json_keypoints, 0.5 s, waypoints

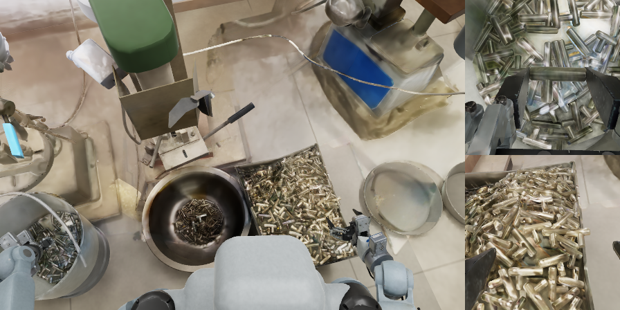R 303 -335 380, 79 21 -58, 25 -97 -1, 101. L 242 723 289, 33 23 -92, 65 -76 5, 48. Camera 0 46 1542, 42 -1 -91, -3 -100 0
{"right": {"points": [208.3, -360.6, 449.2, 287.7, -276.6, 380.4, 318.2, -394.1, 379.2]}, "left": {"points": [202.6, 696.2, 398.8, 264.2, 697.5, 290.4, 219.9, 749.2, 287.3]}}

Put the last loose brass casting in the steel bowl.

{"left": {"points": [105.2, 563.5, 516.2, 187.5, 563.1, 425.0, 161.2, 607.6, 416.1]}}
